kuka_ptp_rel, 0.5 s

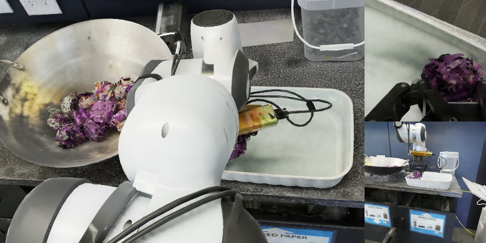R joints -20 40 20 -91 -16 124 -16, 669 -32 75, -10 1 -100, -37 93 5, 50. Camera 158 -196 873, 56 29 -78, 20 -96 -21

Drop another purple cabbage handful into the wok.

PTP_REL {A1 4.45, A2 -11.22, A3 4.59, A4 -6.92, A5 3.34, A6 -1.01, A7 7.84}
GRIP(10.0)
